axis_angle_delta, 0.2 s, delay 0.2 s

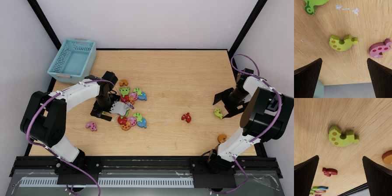R 272 -390 54, 4 -1 -100, -92 -38 -3, 81. L 268 226 62, 0 1 -100, -96 29 0, 84. Camera -119 -3 849, 50 0 -86, 0 -100 0

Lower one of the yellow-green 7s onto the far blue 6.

right position: 0.0 -1.2 0.6; rotation: 0.18 0.43 -0.88 4.2; gripper: 8.2
left gripper: 8.6
